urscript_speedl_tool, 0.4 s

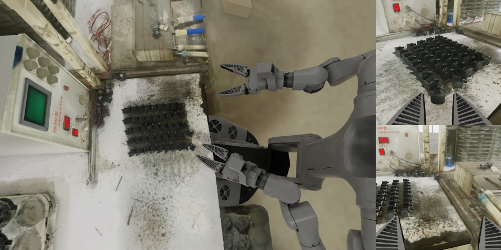R 137 770 384, -91 36 18, 18 -2 98, 119. L 62 831 95, -77 46 45, 50 0 86, 43. Camera 885, 0 97 24, 100 0 0

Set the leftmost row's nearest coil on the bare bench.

speedl(in_tool([0.000, 0.000, 0.000, 0.00, 0.00, 0.00]), a=5) # right
rq_move(2) # right
speedl(in_tool([-0.013, 0.000, 0.040, 0.00, 0.01, 0.00]), a=5) # left
rq_move(165) # left
